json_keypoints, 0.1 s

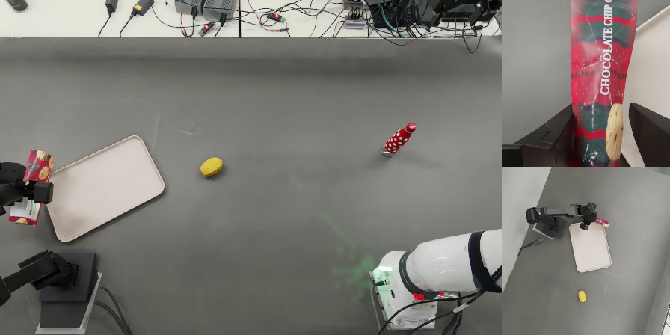R 262 128 120, 52 17 -84, -4 -97 -23, 32. Camera -71 -558 1032, 40 -1 -92, -1 -100 1
{"arm": {"points": [199.8, 107.5, 220.1, 263.2, 153.7, 125.6, 261.0, 102.8, 113.7]}}

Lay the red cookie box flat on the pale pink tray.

{"arm": {"points": [229.9, 62.5, 214.0, 315.1, 97.9, 133.6, 297.1, 59.2, 111.8]}}
